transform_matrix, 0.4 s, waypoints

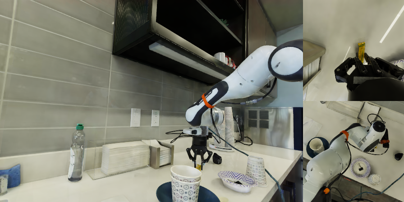R 667 -204 25, 0 1 -100, -91 -40 0, 26. Camera 232 527 295, 76 -65 8, -65 -75 6
matrix: 0.405 -0.914 -0.003 0.667 -0.914 -0.405 0.011 -0.204 -0.011 -0.002 -1.000 0.025; gripper: 0.026

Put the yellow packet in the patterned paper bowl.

matrix: 0.403 -0.915 -0.006 0.577 -0.915 -0.403 0.004 -0.202 -0.006 0.004 -1.000 0.090; gripper: 0.000
